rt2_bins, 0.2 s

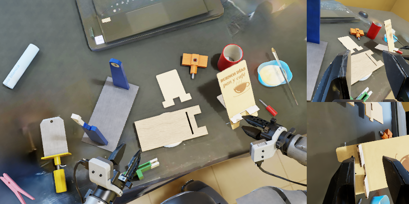R 172 -294 63, 80 35 -49, 57 -17 81, 33. L 240 15 174, 54 -82 -17, -75 -56 35, 38. Camera 96 35 979, 26 -15 -95, -49 -87 0

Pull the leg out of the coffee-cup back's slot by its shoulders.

0 125 115 126 118 116 124 168 127 119 134 123 129 122 134
